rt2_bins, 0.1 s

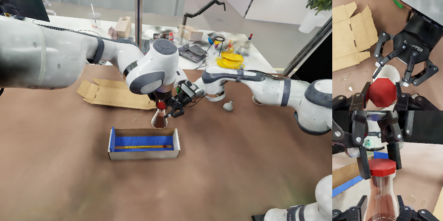R 506 -107 83, -49 83 -26, 86 51 -1, 52. L 505 -101 148, 23 -10 -97, -42 -91 0, 44. Camera 3 2 717, 63 -16 -76, -9 -99 13

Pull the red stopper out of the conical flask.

0 128 128 127 128 128 128 219 128 128 132 128 128 128 242
